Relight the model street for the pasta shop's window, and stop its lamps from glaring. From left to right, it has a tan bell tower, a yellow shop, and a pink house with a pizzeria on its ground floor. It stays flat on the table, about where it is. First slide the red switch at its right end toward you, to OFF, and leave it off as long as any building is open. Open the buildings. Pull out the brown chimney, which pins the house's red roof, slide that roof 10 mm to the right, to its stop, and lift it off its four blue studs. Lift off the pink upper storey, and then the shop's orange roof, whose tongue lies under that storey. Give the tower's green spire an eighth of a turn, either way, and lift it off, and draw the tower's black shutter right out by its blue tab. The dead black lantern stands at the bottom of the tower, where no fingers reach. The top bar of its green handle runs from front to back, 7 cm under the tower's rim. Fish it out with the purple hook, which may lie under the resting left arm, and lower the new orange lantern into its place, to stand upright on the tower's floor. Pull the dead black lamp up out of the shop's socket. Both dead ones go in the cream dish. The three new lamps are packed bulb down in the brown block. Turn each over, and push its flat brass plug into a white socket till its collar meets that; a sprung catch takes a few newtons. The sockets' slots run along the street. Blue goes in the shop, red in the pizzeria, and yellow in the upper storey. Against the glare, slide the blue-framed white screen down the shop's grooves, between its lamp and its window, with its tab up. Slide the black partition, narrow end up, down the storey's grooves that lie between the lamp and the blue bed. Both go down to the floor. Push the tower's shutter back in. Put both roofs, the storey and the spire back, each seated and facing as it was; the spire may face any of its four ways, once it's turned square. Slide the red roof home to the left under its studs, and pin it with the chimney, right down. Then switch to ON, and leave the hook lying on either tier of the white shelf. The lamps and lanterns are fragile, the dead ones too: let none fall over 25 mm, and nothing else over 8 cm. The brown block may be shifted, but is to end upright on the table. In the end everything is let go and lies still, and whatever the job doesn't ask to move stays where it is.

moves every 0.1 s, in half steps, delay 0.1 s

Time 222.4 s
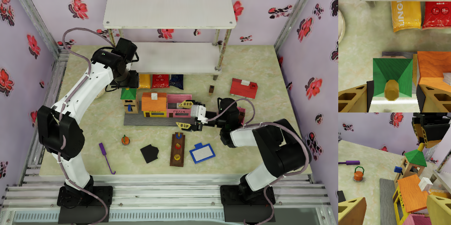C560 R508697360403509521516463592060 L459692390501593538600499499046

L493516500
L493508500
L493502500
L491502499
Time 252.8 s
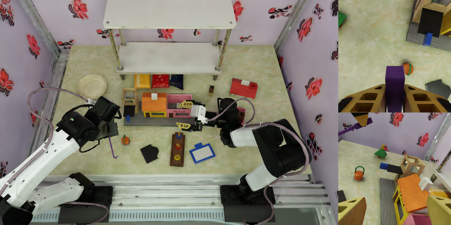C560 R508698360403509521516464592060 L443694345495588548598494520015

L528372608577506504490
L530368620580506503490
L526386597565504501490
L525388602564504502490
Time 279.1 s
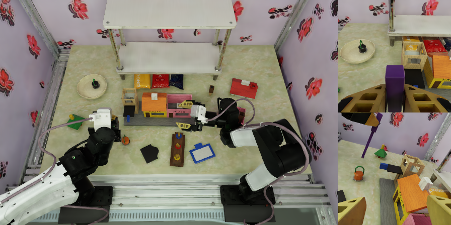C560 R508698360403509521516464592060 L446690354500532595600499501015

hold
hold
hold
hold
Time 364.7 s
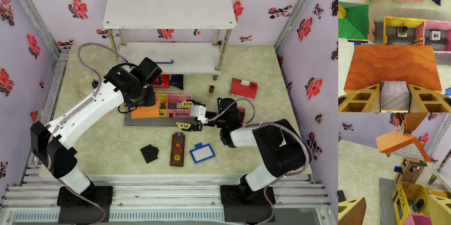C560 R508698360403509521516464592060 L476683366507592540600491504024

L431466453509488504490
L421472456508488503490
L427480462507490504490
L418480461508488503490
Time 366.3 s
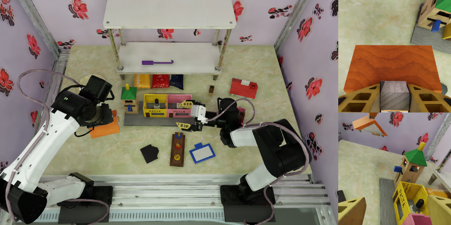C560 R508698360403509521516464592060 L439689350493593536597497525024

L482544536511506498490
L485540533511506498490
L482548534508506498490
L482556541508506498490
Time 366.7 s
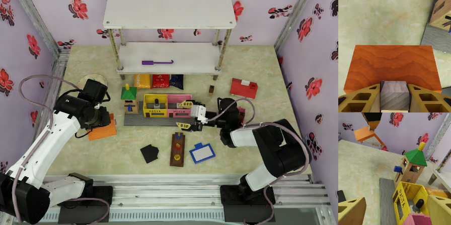C560 R508698360403509521516464592060 L435697352493594535597498525024

L482550536507504500490
L481558538506504502490
L481558543507504500490
L481548538507504500490
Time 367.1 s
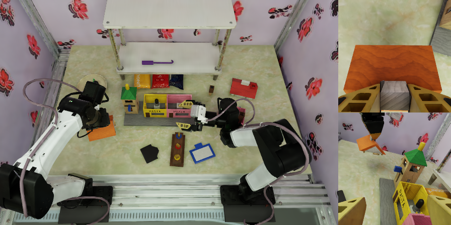C560 R508698360403509521516464592060 L432706355492594532597500526024

L482554536507504500490
L485550536510506500490
L486546531509504501490
L488546525507504500490
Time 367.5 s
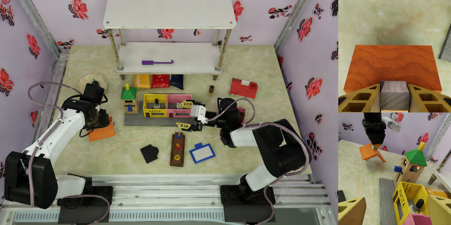C560 R508698360403509521516464592060 L429715358491595530596501527024

L493538524510506500490
L494536520510504500490
L494526515510504500490
L495522514510504500490
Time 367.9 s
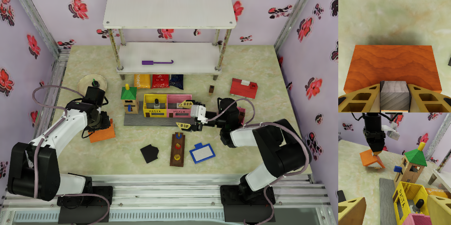C560 R508698360403509521516464592060 L429721360491595529596501526024

L495518514510504500490
L495522511508504498490
L494522508507504500490
L496522507507504500490
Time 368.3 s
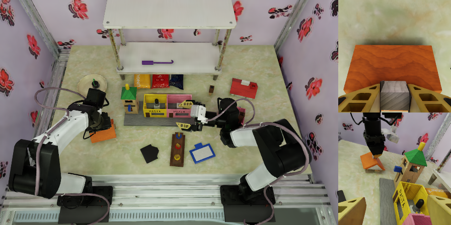C560 R508698360403509521516464592060 L429724360491595530597501526024

L496520507507504500490
L494514508507504500490
L494508508507502500490
L496504507507502500490
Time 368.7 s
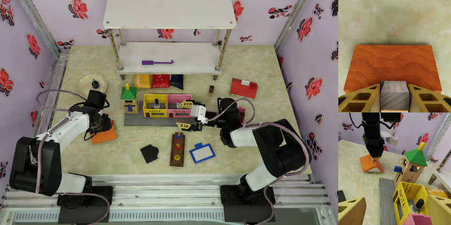C560 R508698360403509521516464592060 L429727361491595530597501526024

L494504505507502500490
L495504504507502500490
L495504504507502500490
L495502504
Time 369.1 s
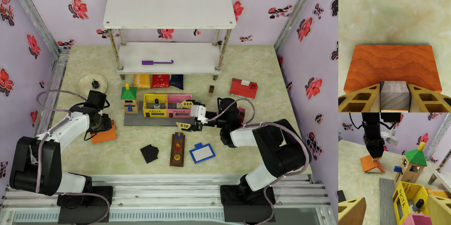C560 R508698360403509521516464592060 L429727361491595531597500526024

L494500501
hold
hold
hold
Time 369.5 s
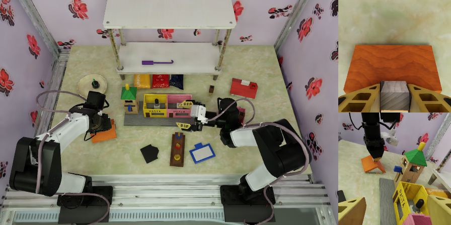C560 R508698360403509521516464592060 L428727362491594533597500525024

hold
hold
hold
hold
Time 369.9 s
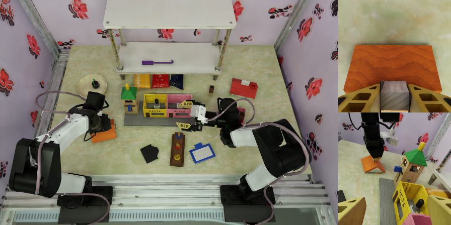C560 R508698360403509521516464592060 L428727362492594534597499525024

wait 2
L499500497497500501531
L499500497497500501531
L499500497497500501526
hold
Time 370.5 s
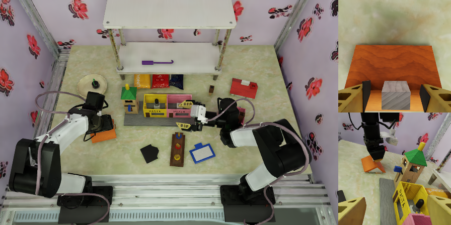C560 R508698360403509521516464592060 L428727362492594534597499525053

hold
hold
hold
L503472495
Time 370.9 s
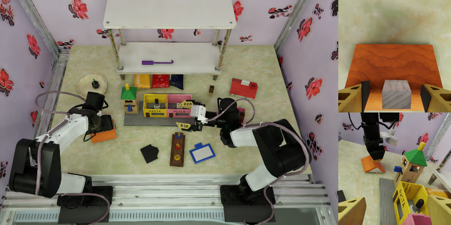C560 R508698360403509521516464592060 L428728361492594533597500525054

L506446492
L510408492502504501482
L515378496506504499482
L523364484501506498490
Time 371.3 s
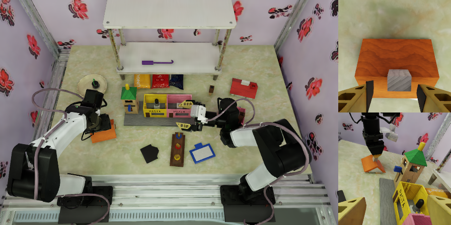C560 R508698360403509521516464592060 L428721360491594532597500525042

L530366470494510498500
L546376468488512499500
L559382470486512500500
L572418486486510500500
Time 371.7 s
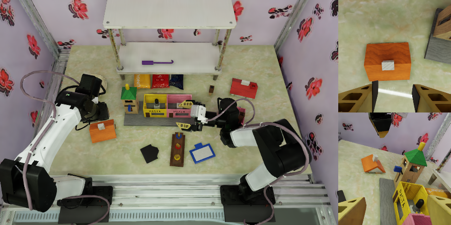C560 R508698360403509521516464592060 L433698360494593535598499519037

L574456502483506500500
L571488509482502502500
L572496522486500503500
L577492533492500502500
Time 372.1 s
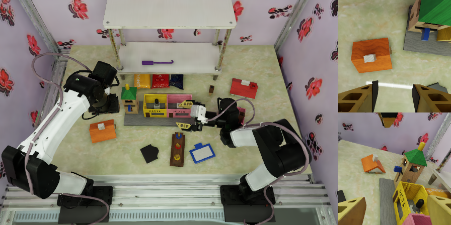C560 R508698360403509521516464592060 L445690361497596529599500511037

L580492540
L580496542497498501500
L580496542497498501500
L577496543497500501500
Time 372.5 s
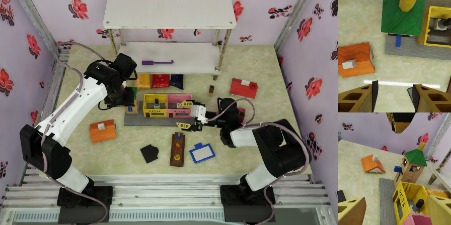C560 R508698360403509521516464592060 L458689368499596526600499507037

L579502544
L578508541496500502500
L580514540495502504500
L571530541495502504500
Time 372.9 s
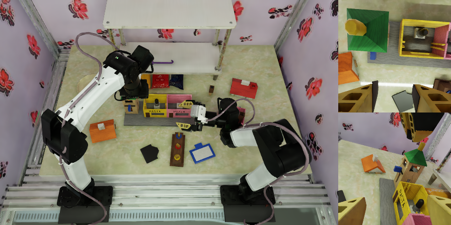C560 R508698360403509521516464592060 L471689376500597526600499505037

L564546541496502502500
L555558540494502501500
L550568544
L549574545498504499500
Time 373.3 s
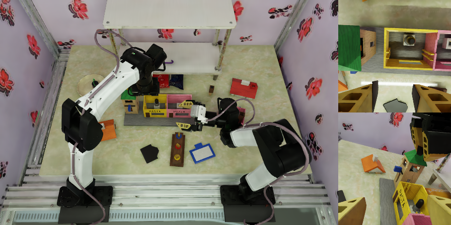C560 R508698360403509521516464592060 L478695381499597523600501502037

L548578547501506496500
L546582550503506492500
L541582547504506493500
L534580542503504495500
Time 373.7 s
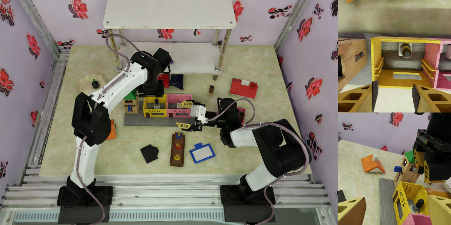C560 R508698360403509521516464592060 L482707386498598520600502501037

L527578531
L522572525
L516564518
L516550516
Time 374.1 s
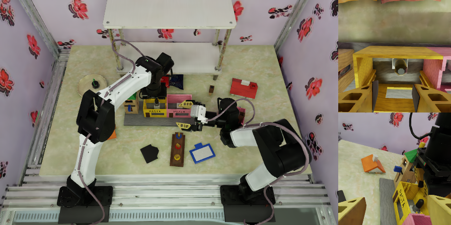C560 R508698360403509521516464592060 L484715389498598520600502500037

L514546515
L514544512
L512548511
L510548510
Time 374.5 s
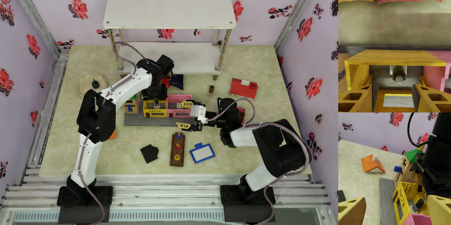C560 R508698360403509521516464592060 L485718390499598521600501500037

L510550510
L509548508
L509542508
L509536508
